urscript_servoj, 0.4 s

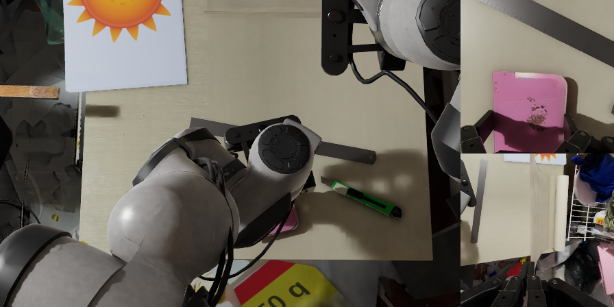R joints 26 -46 16 -141 -12 105 -22, 304 -192 437, 37 -21 -91, 80 -42 42, 3. L joints -42 19 -16 -144 16 160 -58, 222 -9 16, -1 1 -100, -26 -97 -1, 83. Camera 55 153 1309, 20 -11 -97, -47 -88 0
servoj([0.4608, -0.7947, 0.2790, -2.4559, -0.2101, 1.8348, -0.3787]) # right
rq_move(245) # right
servoj([-0.7385, 0.3257, -0.2760, -2.5156, 0.2751, 2.7991, -1.0096]) # left
rq_move(16) # left

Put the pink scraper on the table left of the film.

servoj([0.4611, -0.7940, 0.2775, -2.4583, -0.2067, 1.8497, -0.3739]) # right
rq_move(255) # right
servoj([-0.7007, 0.2521, -0.3199, -2.5495, 0.2171, 2.7741, -0.9475]) # left
rq_move(52) # left
